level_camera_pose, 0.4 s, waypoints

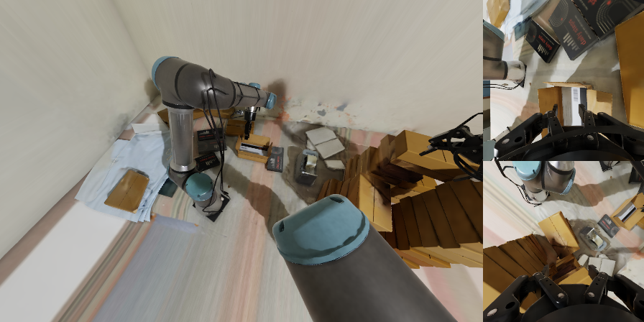R 571 327 223, 6 97 21, -49 -16 86, 87. L 35 644 678, -13 85 -51, 19 53 83, 50. Camera 760, 0 80 60, 100 0 0
R643582306506597521451484586087 L509661420487585449519553583050

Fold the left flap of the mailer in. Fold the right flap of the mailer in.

R642580306498599516467484593087 L504653417499593464523535591025
